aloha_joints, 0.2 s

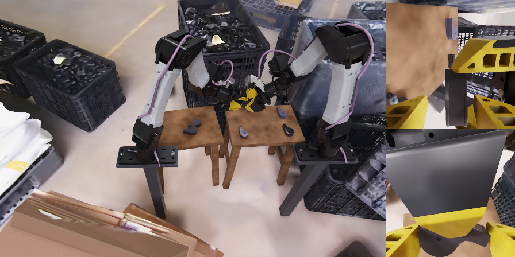R joints 22 108 40 4 -43 -50, 269 -82 531, 4 76 -65, 99 -11 -7, 63. L joints -40 124 52 31 42 -59, 272 -59 527, 0 -87 -50, 0 -50 87, 45. Camera -521 161 1332, 63 -1 -78, -2 -100 0
[-0.690, 2.171, 0.900, 0.536, 0.725, -1.029, 0.48, 0.381, 1.890, 0.706, 0.063, -0.758, -0.865, 0.66]

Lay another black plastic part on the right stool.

[-0.625, 2.036, 0.865, 0.321, 0.753, -0.863, 0.47, 0.317, 1.863, 0.803, -0.232, -0.728, -1.111, 0.59]
